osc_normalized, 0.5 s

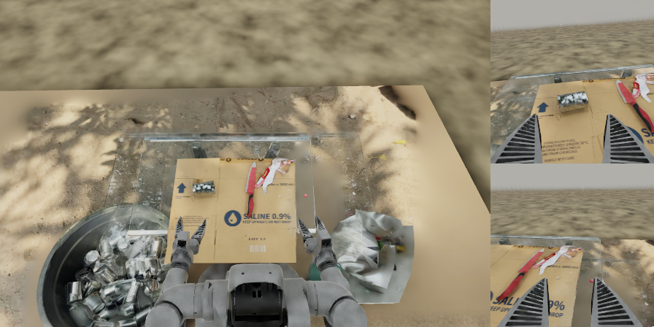R 348 -251 221, 90 9 -42, 9 -100 -2, 67. L 358 250 205, 90 -6 -43, -9 -99 -6, 97. Camera -100 27 1377, 54 -1 -84, -2 -100 0

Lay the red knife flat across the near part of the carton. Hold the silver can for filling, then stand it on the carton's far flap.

[0.162, 0.196, -0.057, 0.063, 0.211, 0.327, 0.02, 0.334, -0.083, -0.142, 0.248, 0.135, -0.333, -0.65]
